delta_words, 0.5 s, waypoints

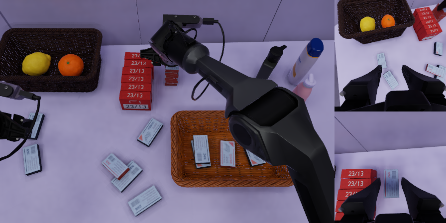R 14 601 493, 2 86 50, 100 0 -4, 54. L -343 550 270, 15 86 49, 96 -1 -28, 54. Camera 685, 0 88 47, 100 0 0

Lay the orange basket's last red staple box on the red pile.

R right 12 up 41 near 26 tipnear 4 ccw 4 tipleft 7 open 1 L right 0 tipaway 0 open 1
